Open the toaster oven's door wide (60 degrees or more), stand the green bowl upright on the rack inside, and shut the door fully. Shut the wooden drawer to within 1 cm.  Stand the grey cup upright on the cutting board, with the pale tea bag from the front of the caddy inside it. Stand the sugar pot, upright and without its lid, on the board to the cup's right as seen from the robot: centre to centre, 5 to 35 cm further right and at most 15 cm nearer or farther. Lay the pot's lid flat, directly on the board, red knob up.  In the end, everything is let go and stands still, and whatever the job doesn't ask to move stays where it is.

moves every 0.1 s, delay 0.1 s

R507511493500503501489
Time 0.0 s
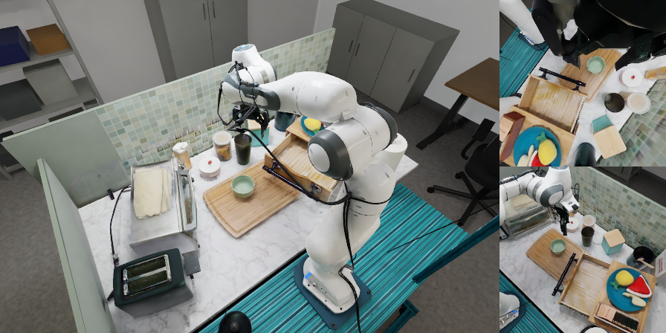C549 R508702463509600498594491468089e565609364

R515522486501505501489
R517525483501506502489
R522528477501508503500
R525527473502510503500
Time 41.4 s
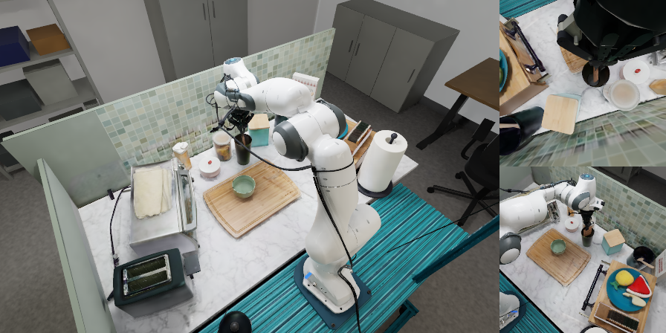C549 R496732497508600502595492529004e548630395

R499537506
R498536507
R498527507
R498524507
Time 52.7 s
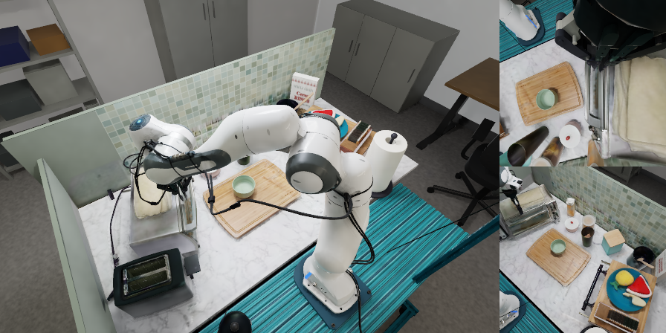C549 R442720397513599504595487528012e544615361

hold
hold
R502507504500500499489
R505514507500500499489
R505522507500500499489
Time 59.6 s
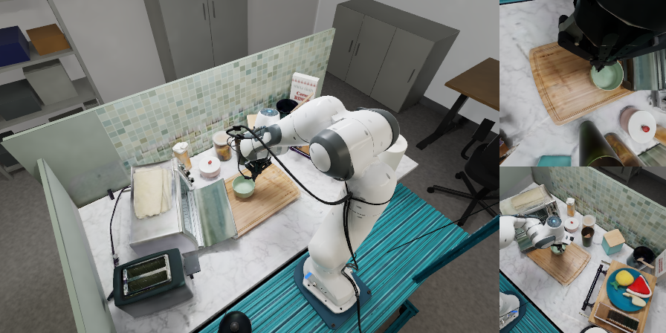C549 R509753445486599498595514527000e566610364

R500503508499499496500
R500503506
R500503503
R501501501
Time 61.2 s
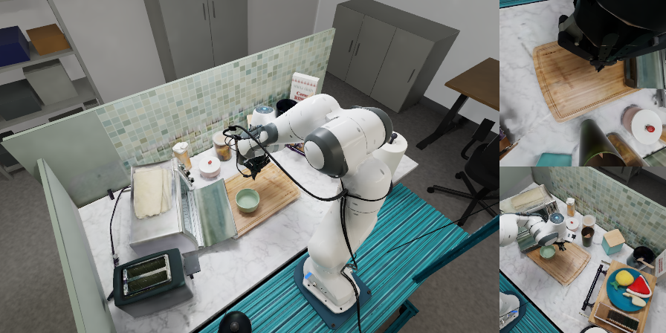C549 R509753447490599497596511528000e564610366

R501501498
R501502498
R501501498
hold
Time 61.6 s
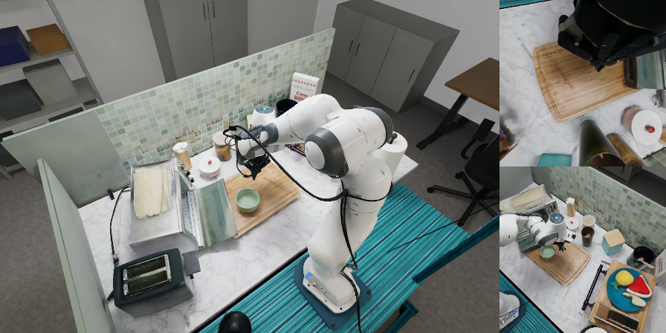C549 R509753447490599496596511528000e564610366

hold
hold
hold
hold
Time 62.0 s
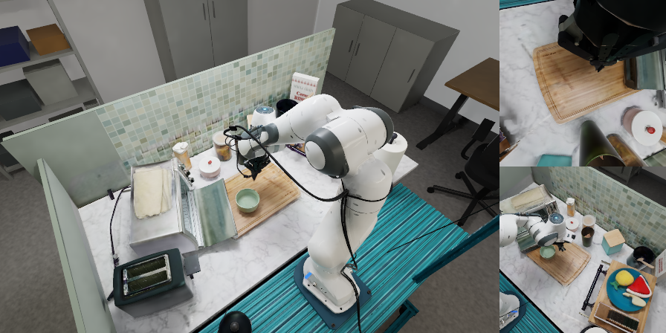C549 R509753446490599496596511528000e564610366

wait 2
R504501487501500500532
R508500474501500500532
R511499461501500500531
R512497453501499501517
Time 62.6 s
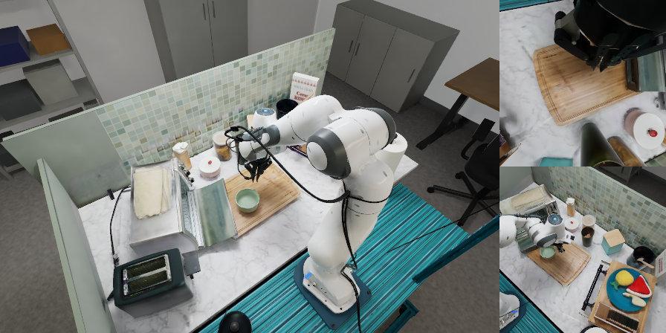C549 R511754442491600496596510527029e566609363

R508495462
R507499467
R506503473
R505507476
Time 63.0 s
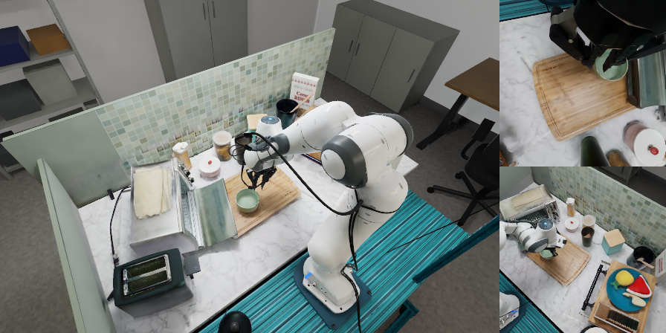C549 R514754431490599496595511528032e572608357

R503512484
R500513491
R498513497
R496512500
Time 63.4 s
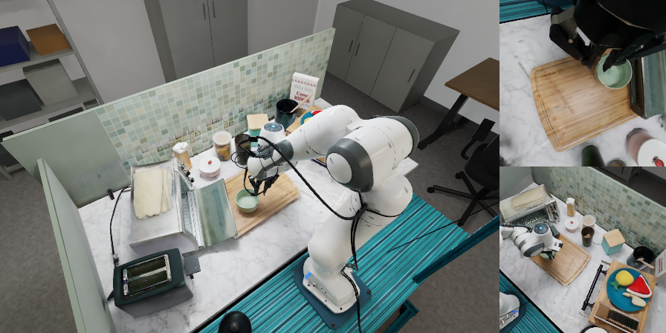C549 R516757426490599497595510528032e573607355

R495512502
R495514503
R494516503
R494516503
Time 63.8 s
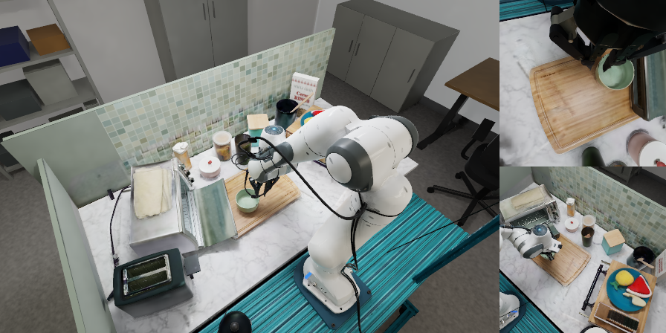C549 R517759426490599498595510528032e573607355

R494514503
R493511503
R493508503
R493506503
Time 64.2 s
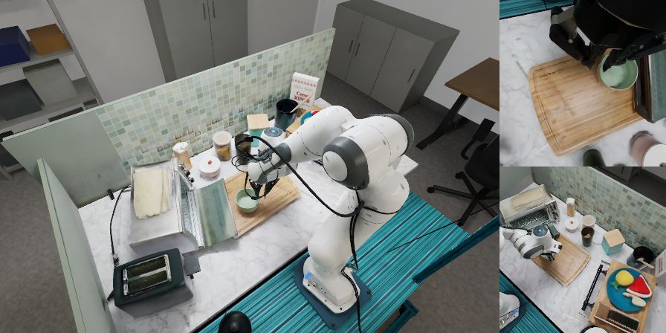C549 R517761426491600498595509529032e571608357

R492506503
R492506503
R493506503
R495504503
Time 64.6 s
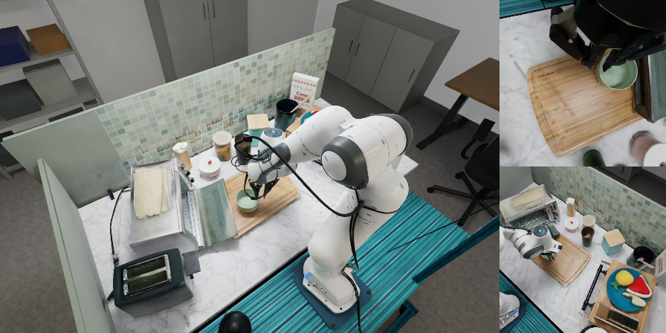C549 R516762426490599498596510527032e570608357

R497502504
R498500504
R499499502
hold
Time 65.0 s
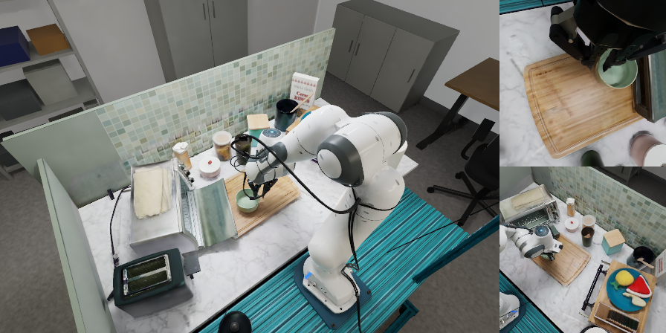C549 R515763427490599497595511528032e569608359

R502499499
R502499499
R502499499
R502499499
R501499498
R501499498
R501499498
R501499498
R501499498
R501499498
R501499498
R501498499
hold
R500498499500500500468
R500498499500500500468
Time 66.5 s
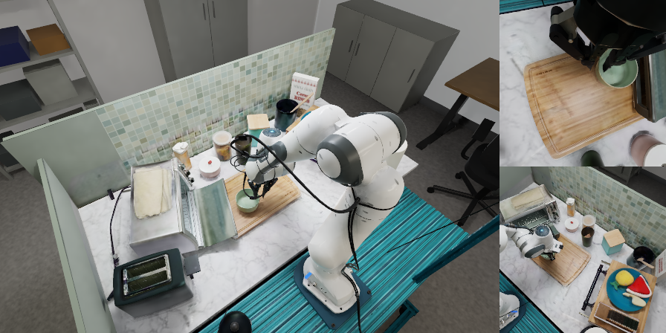C549 R515763427490599497595511528031e569608359

R500498499500500500469
R500498500500500500486
hold
hold
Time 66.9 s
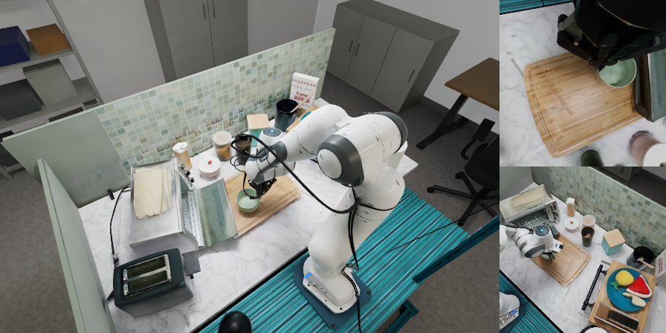C549 R515762427490599497595511528004e569608359

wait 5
R501484499
R501468499
R500450501500501501497
R500436505
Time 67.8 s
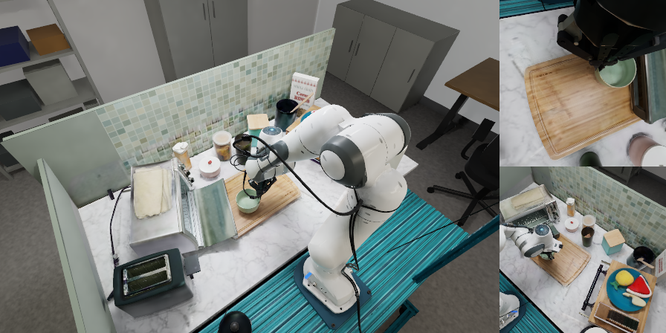C549 R515758425489599494595512529004e573608355

R489436503502502501497
R478441500503502501497
R466461496503502499497
R457480493502502498497
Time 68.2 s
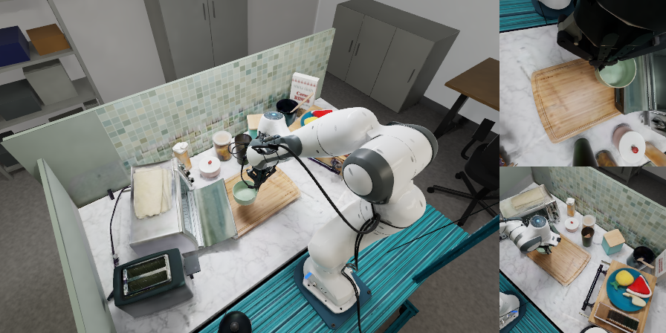C549 R510740424486599495594515529004e580607346

R452494492502502497497
R463501496501502497497
R461504497500502498497
R457505499
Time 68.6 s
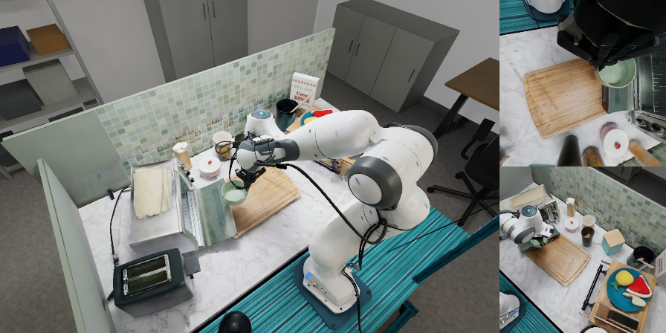C549 R500737419487599496594514530004e580607345

R450505498
R443505495
R439506494
R445507495
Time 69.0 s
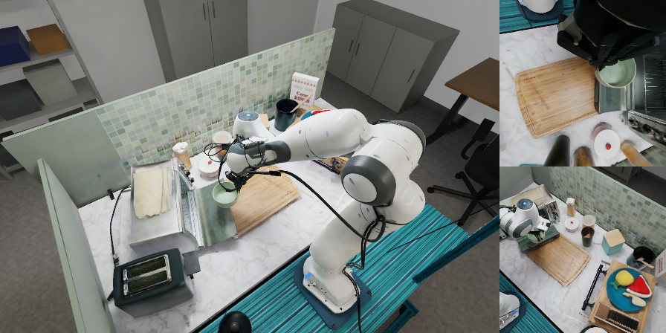C549 R489736416488599496594513530004e575607347

R444508496500503500497
R443508496500503500497
R452508498500503500497
R451508497500503500497
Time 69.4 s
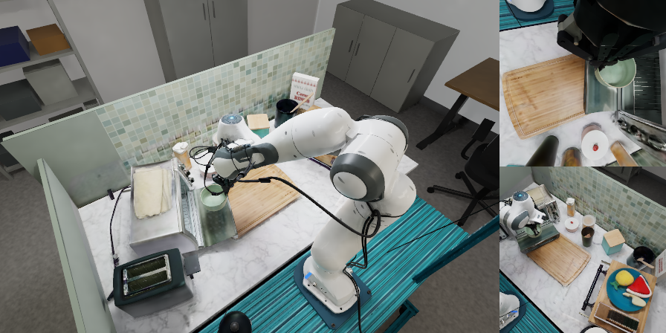C549 R477736412488599496594512531004e569607351

R449509497500503500497
R444509496500503500497
R441510494
R441511494
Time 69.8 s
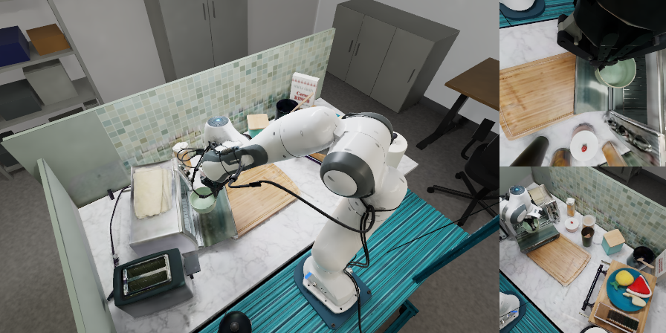C549 R465736409488599496595513530004e563608354

R445511495
R457511499
R463511502
R468510503
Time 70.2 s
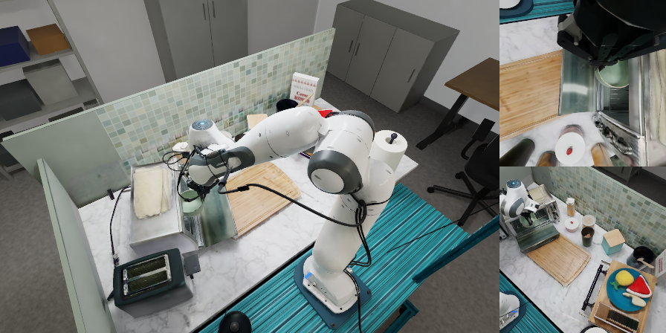C549 R454737406487599495595514530004e557610357

R470509503
R473509502
R476511501
R480513502
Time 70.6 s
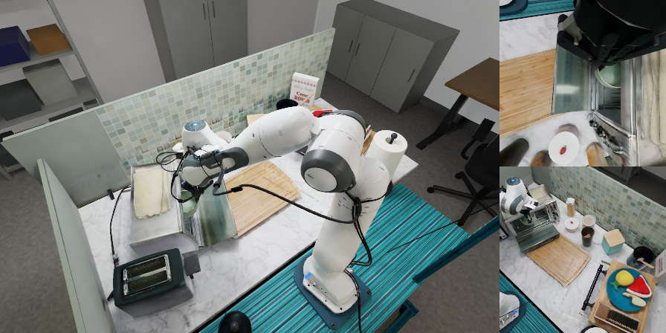C549 R449737405487599495595514529004e554611359

R482515502
R482516503
R481517503
R481515503
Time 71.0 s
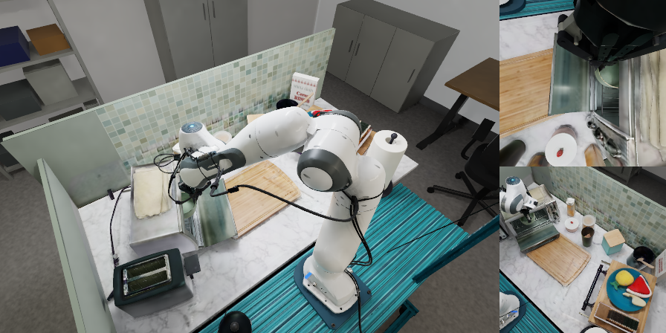C549 R448739404488599495595513529004e552612360

R483513504
R484511505
R486510505
R486509505
